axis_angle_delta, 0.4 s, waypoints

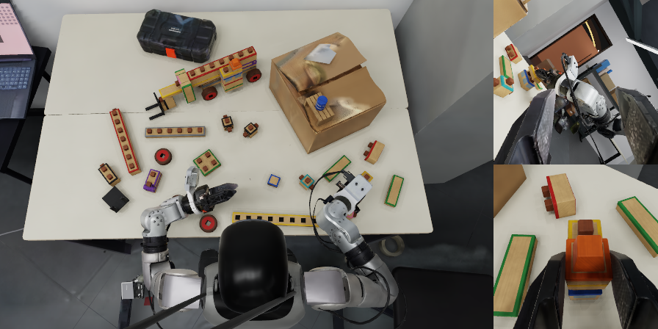R 269 -312 71, 60 -63 -49, -72 -69 0, 31. L 239 44 169, 24 -94 25, -55 9 83, 46. Camera 14 3 1034, 32 0 -95, -2 -100 -1

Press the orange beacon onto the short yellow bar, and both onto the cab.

right position: 0.0 0.2 0.3; rotation: 0.53 0.57 0.63 0.9; gripper: 0.0
left position: 0.0 0.0 0.0; rotation: 0.93 0.06 -0.37 0.1; gripper: 4.7
